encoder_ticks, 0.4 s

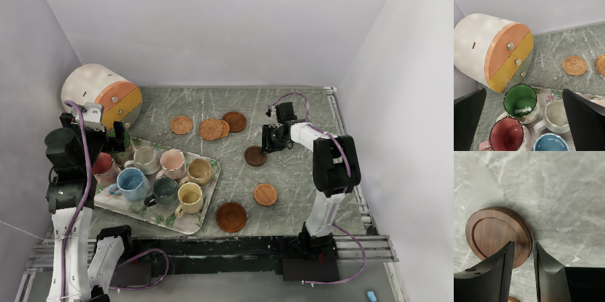R joints 10 109 68 -25 -13 4, 387 -197 34, 38 29 -88, 19 -95 -24, 22. L joints 8 41 53 -21 11 12, 283 320 332, 99 -6 -15, -8 -98 -16, 92. Camera -177 5 958, 51 -4 -86, -2 -100 4
2162,3284,2824,1768,1899,2096,22,2139,2514,2645,1811,2173,2183,92

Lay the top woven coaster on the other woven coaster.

2159,3219,2810,1769,1888,2104,21,2139,2514,2645,1811,2173,2183,92
